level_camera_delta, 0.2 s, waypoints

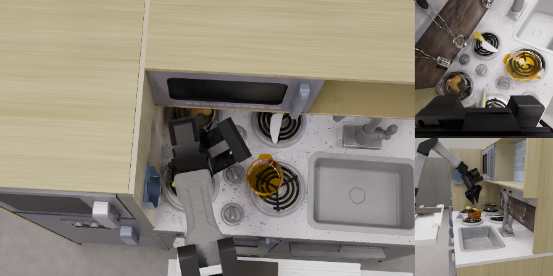R -9 1391 322, 36 84 40, 49 19 -85, 36. Camera 1475, 0 97 26, 100 0 0

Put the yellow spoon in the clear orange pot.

R483504501499503507501
